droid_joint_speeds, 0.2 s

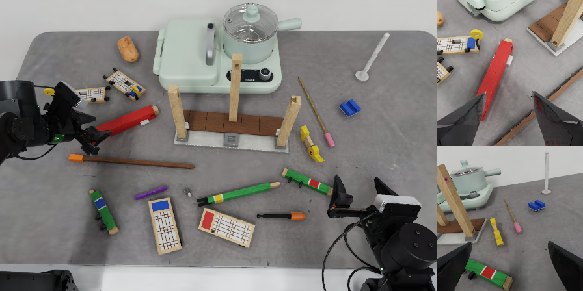R joints -1 1 0 -9 -7 10, 243 -295 112, 97 7 -24, 3 -98 -18, 91. L joints 11 84 56 -27 32 44, 372 289 120, 55 -41 -73, -65 -76 -6, 52. Camera -2 -1 702, 49 1 -87, 1 -100 0

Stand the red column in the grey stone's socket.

[0.00, 0.00, 0.00, 0.00, 0.00, 0.00, 0.01, 0.15, 1.32, 0.91, -0.33, 0.44, 0.96, 0.45]
